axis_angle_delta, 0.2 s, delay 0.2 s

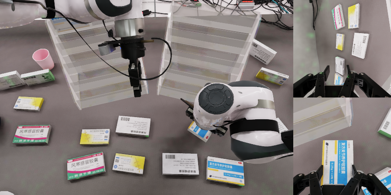R 286 -184 82, 24 -15 -96, -61 -79 -3, 74. L 348 51 221, -64 -8 -77, 77 -1 -64, 50. Camera -23 2 799, 52 3 -86, 0 -100 -4

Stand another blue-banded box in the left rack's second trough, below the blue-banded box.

right position: 0.0 3.8 2.0; rotation: -0.12 -0.14 0.98 22.2; gripper: 7.4
left position: 0.0 0.0 0.0; gripper: 5.0
